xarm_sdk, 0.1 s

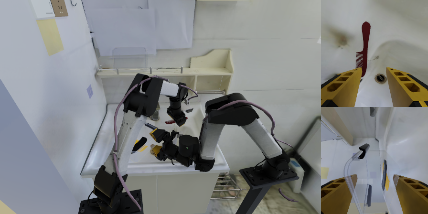R 220 131 76, 75 66 -1, -1 -1 -100, 74. L 386 -34 36, 26 -18 -95, -92 -36 -18, 50. Camera -280 197 577, 82 -17 -54, -20 -98 0
right.set_servo_cartesian([219.5, 131.1, 75.7, -90.8, -0.1, -48.5])
right.set_gripper_position(670)
left.set_servo_cartesian([385.9, -34.2, 35.5, -169.3, -14.8, -71.6])
left.set_gripper_position(451)

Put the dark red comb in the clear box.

right.set_servo_cartesian([219.6, 131.1, 75.7, -90.8, 0.0, -48.5])
right.set_gripper_position(608)
left.set_servo_cartesian([414.7, -37.3, 35.8, -172.3, -16.2, -79.0])
left.set_gripper_position(456)
